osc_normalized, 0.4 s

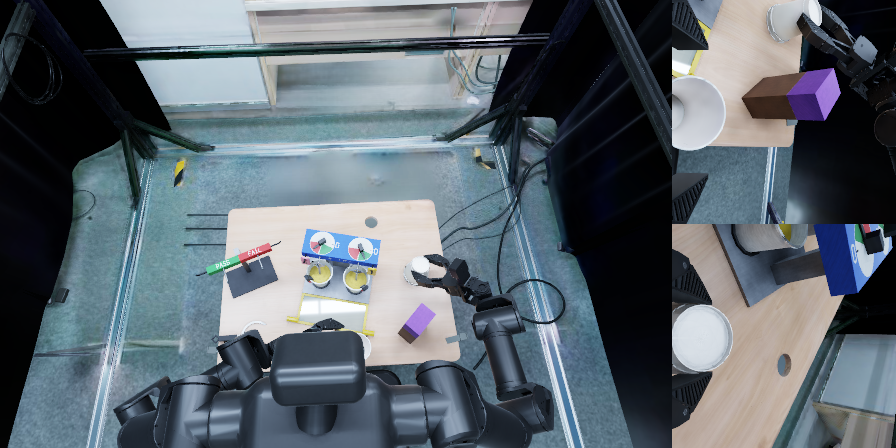R 439 -334 88, 56 59 -57, 73 -69 0, 64. L 182 -78 149, 12 -82 -57, -99 -14 0, 106. Camera 9 -38 1379, 42 -1 -91, -5 -100 -1

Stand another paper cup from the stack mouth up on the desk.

[-0.002, 0.004, 0.003, 0.001, -0.001, -0.005, -0.07, 0.001, -0.002, -0.003, 0.000, 0.000, 0.000, -0.96]
